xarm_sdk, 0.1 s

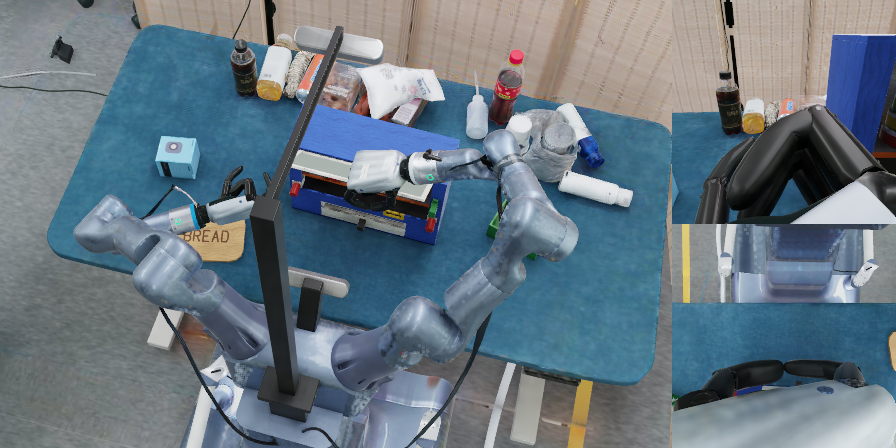R 260 -57 363, -27 0 -96, -2 100 1, 0, tips 1 97 105, -13 105 139, -20 78 90, -37 80 83, -54 81 72. L 389 233 180, 100 -3 -9, -3 -100 0, 48, tips 1 90 129, 19 129 152, 19 79 82, 36 83 73, 54 83 67. Camera -562 -215 1787, 47 13 -87, 26 -96 0
right.set_servo_cartesian([260.4, -57.3, 363.3, 179.7, -15.4, -178.5])
right.set_gripper_position(1)
right.move_thumb(0.7, 97.3, 105.0)
right.move_index(-13.3, 105.3, 139.2)
right.move_middle(-19.5, 77.8, 90.3)
right.move_ring(-37.5, 79.7, 82.6)
right.move_little(-54.4, 81.0, 71.9)
left.set_servo_cartesian([388.8, 232.9, 180.2, -179.4, -85.0, -2.5])
left.set_gripper_position(393)
left.move_thumb(1.4, 90.5, 129.1)
left.move_index(18.7, 129.1, 151.7)
left.move_middle(18.8, 79.2, 82.3)
left.move_ring(35.8, 83.2, 73.2)
left.move_little(54.3, 83.4, 66.9)

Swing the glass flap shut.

right.set_servo_cartesian([283.0, -63.2, 373.3, 179.7, -21.3, -179.4])
right.set_gripper_position(0)
right.move_thumb(0.6, 97.3, 105.1)
right.move_index(-13.2, 105.1, 139.1)
right.move_little(-54.4, 81.0, 72.0)
left.set_servo_cartesian([388.8, 233.2, 180.1, -180.0, -84.9, -1.9])
left.set_gripper_position(449)
left.move_thumb(1.2, 91.0, 128.3)
left.move_index(18.7, 128.9, 151.7)
left.move_ring(35.8, 83.1, 73.3)
left.move_little(54.4, 83.4, 67.0)
